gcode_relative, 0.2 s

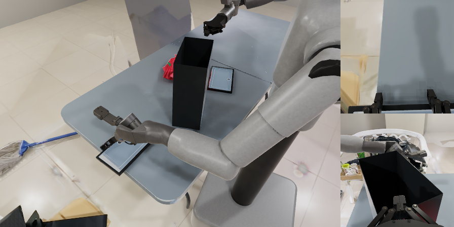R 369 -176 356, 17 98 -14, 98 -17 -1, 0. L 611 269 21, 64 -9 -76, -15 -99 -1, 70. Camera 129 663 770, 30 -63 -72, -90 -43 0

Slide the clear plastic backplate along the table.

T2 G91 G1 X-19.0 Y4.1 Z-1.7 A-0.2 B0.2 C2.3 S70.0
